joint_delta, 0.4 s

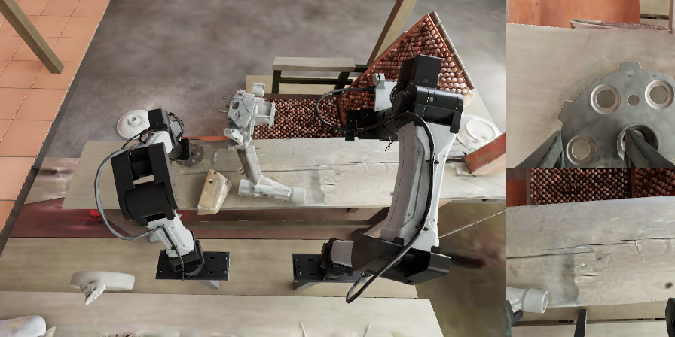R joints -13 77 99 -83 -6 -12, 277 -246 318, 48 0 -87, 0 -100 0, 98. L joints 16 99 56 -24 7 9, 367 285 42, 41 -1 -91, 9 -99 5, 41. Camera -123 33 845, 48 0 -88, 2 -100 1

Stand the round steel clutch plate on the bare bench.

L502508501533511504459
